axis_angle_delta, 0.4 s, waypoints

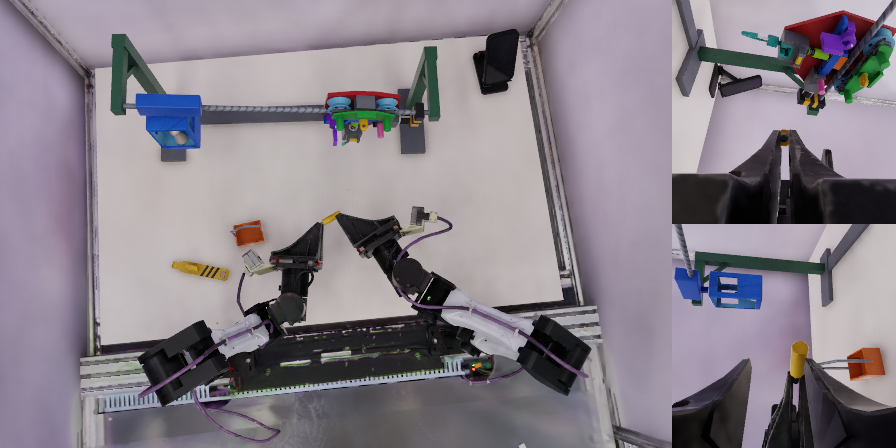R 268 -31 228, 90 43 -8, -1 -16 -99, 42. L 260 33 198, 99 -17 -1, 4 18 98, 5. Camera 40 21 1391, 19 -3 -98, -10 -99 1

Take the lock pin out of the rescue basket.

right position: 0.1 0.1 -0.3; rotation: -0.40 0.79 0.47 0.6; gripper: 4.2
left position: -0.1 -0.2 0.2; rotation: -0.43 -0.21 -0.88 1.2; gripper: 0.0
